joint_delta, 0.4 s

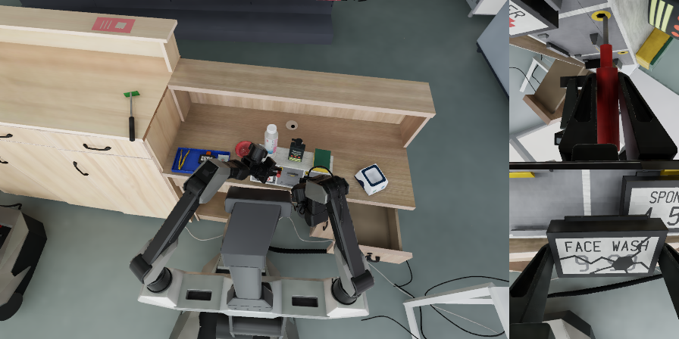R joints 29 137 -30 -71 -31 20, 380 -208 51, 78 -12 -62, -15 -99 0, 76. L joints -38 150 -105 -6 -19 -86, 438 -90 111, 31 -72 -62, 54 -41 74, 15. Camera -152 -27 1104, 51 3 -86, 6 -100 -1

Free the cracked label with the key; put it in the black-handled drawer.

R414459557536571480459 L487468549484504493485
